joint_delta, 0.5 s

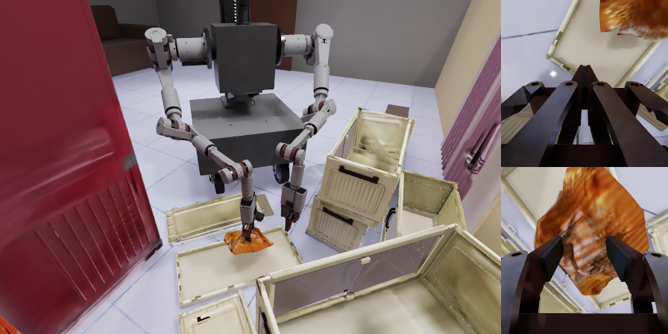R joints 154 -95 -126 -32 31 90 -41, 609 -123 160, 1 3 -100, 89 -46 -1, 49. L joints -136 -106 150 -42 -32 76 3, 615 30 167, 6 -7 -100, -80 -61 0, 0. Camera 1217 -275 906, -80 20 -56, 25 97 0

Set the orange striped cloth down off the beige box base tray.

R498498531502475502488493
